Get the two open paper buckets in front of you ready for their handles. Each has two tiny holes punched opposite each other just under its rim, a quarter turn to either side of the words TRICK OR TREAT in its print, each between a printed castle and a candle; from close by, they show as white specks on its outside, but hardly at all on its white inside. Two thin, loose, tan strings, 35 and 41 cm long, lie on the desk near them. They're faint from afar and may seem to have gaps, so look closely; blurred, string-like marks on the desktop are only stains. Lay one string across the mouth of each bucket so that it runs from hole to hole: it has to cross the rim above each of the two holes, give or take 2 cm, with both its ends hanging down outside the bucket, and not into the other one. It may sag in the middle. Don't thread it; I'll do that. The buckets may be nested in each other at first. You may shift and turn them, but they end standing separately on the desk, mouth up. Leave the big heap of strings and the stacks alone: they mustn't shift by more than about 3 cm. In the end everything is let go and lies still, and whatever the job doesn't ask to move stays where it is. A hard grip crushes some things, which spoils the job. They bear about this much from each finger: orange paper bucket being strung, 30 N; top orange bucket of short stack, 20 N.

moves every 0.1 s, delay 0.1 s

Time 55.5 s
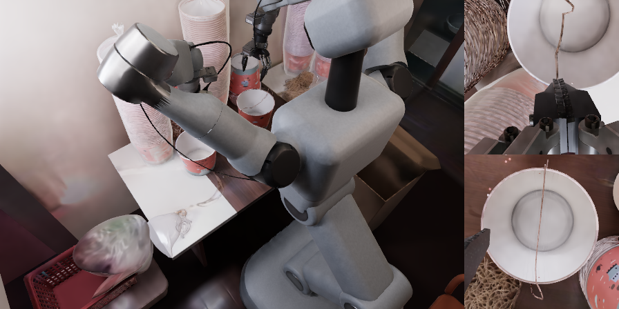C554 R518711497483597481427501568090e605597484 L459713438487598516528519406000e459587352

L476516493511501508500
L485515489506500505500
L490518489506501504500
L480520495510501507500
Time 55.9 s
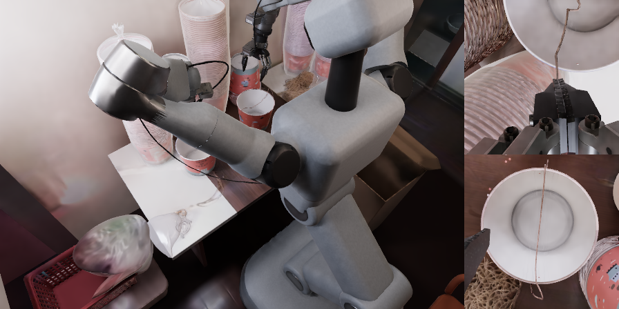C554 R518711497483597481427501568090e605597484 L452718436480595525526530408000e457590346

L489519489505500503500e496505496
L496522491e498502509
L493523496
L494521495
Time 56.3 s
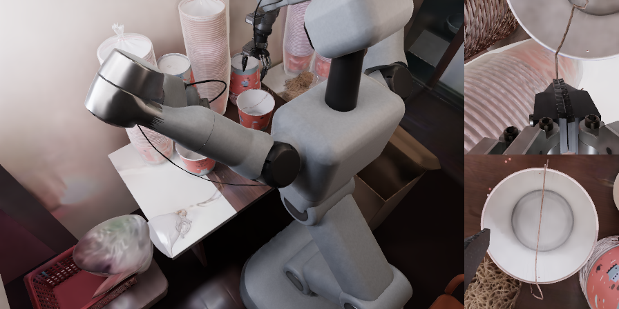C554 R518711497483597481427501568090e605597484 L446724435474590535521541411001e455593344

L496517497
L497515499
L497515498e497503512
L498512499e499501512
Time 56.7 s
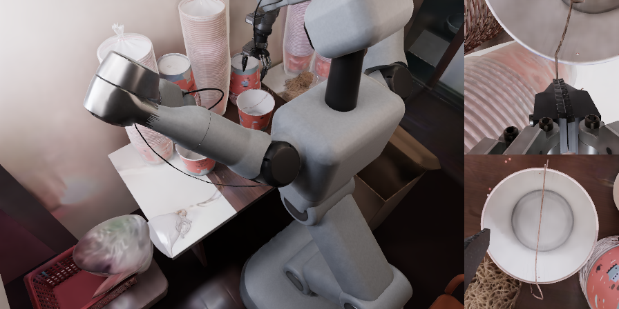C554 R518711497483597481427501568090e605597484 L444733434474590534522540411001e451596349

L499508498
L500507498
L499507499
L499508499
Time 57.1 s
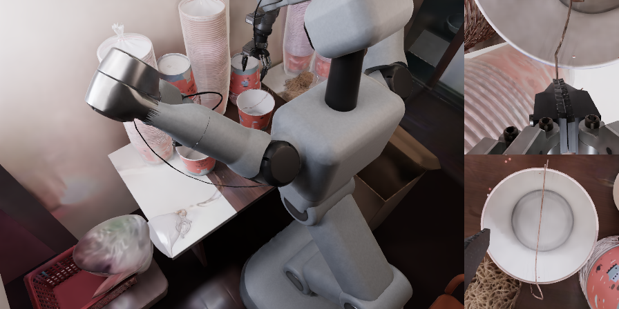C554 R518711497483597481427501568090e605597484 L443736434474590534522540411001e451597352

L498507499e501500510
L498507499e501499511
L499505499
L501502499
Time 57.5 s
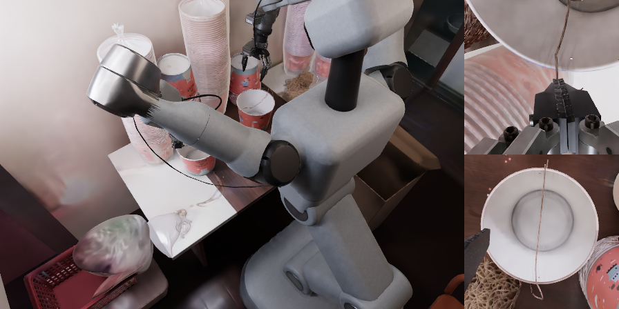C554 R518711497483597481427501568090e605597484 L442739434474590534522540411000e451597354

hold
hold
hold
hold
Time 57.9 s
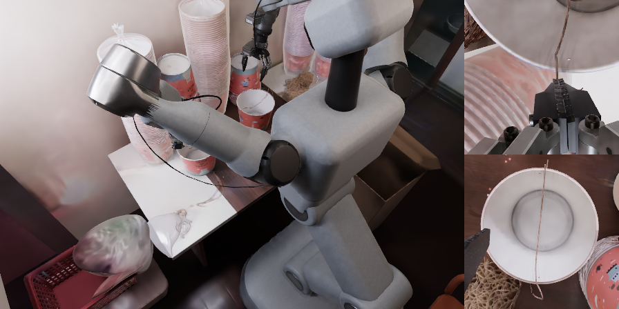C554 R518711497483597481427501568090e605597484 L442739433474590534522540411000e451597355

hold
hold
hold
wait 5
L500500500500500500518
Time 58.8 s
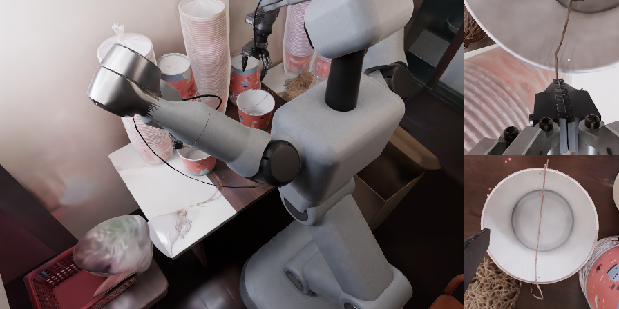C554 R518711497483597481427501568090e605597484 L443739433474590534522540411000e451597355

L500500500500500500518
L500500500500500500513
hold
hold
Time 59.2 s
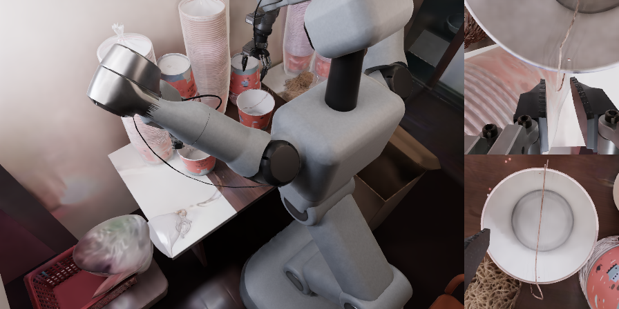C554 R518711497483597481427501568090e605597484 L443739433474590534522540411017e451597355

hold
hold
L504487495
L508474490
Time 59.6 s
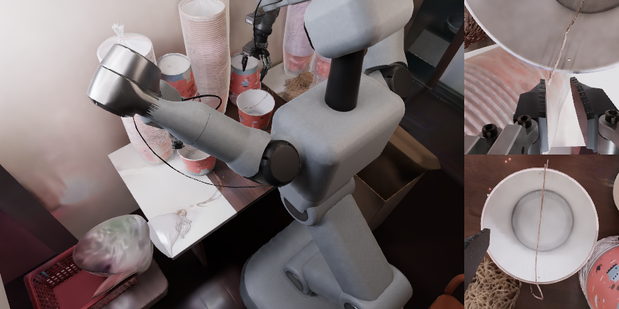C554 R518711497483597481427501568090e605597484 L443738433474590534522540411017e452596353

L520466493499500495500
L530465497497500489500
L534464504497501485520
L536464508497500484520
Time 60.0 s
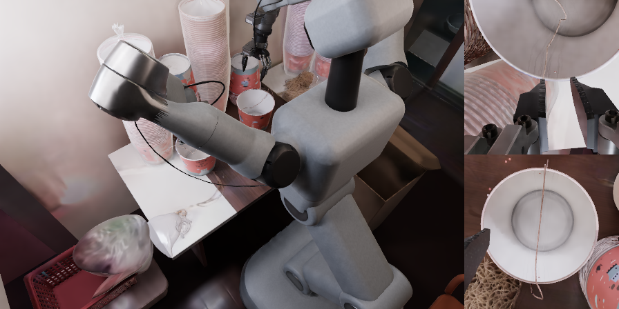C554 R518711497483597481427501568090e605597484 L454726430486594529526532409020e457589345

L536464510497500483540
L539465510497501483536
L519479508499500491525
L502492505501500498509e497504496
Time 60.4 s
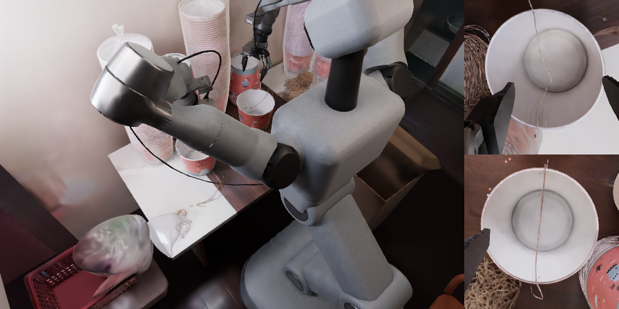C554 R518711497483597481427501568090e605597484 L470713432509597524532520407065e460587340

Le496504497
hold
hold
hold
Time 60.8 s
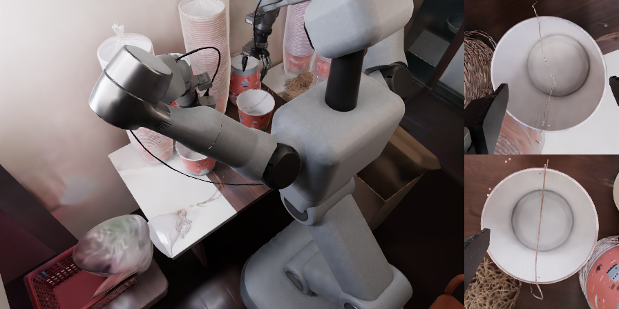C554 R518711497483597481427501568090e605597484 L470712432510596525532520407070e460588339

hold
hold
hold
hold
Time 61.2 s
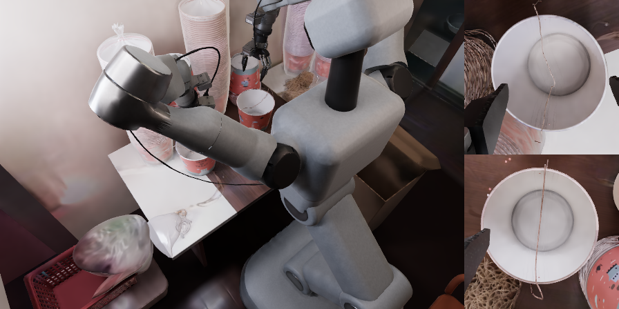C554 R518711497483597481427501568090e605597484 L470712432510596525532520407070e460588339

hold
hold
hold
hold
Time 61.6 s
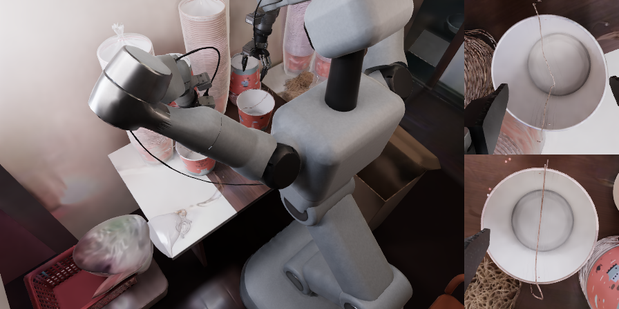C554 R518711497483597481427501568090e605597484 L470712432510596525532520408070e460588339

hold
hold
hold
hold
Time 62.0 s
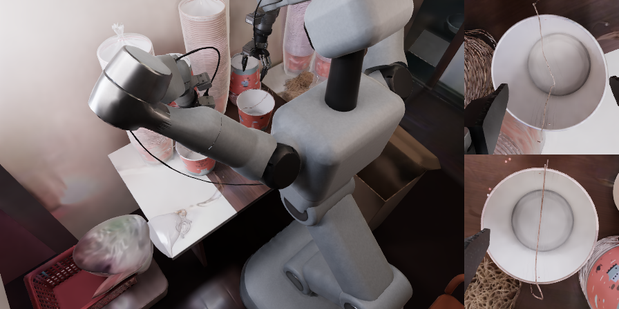C554 R518711497483597481427501568090e605597484 L470712432510596525532520408070e460588339

done
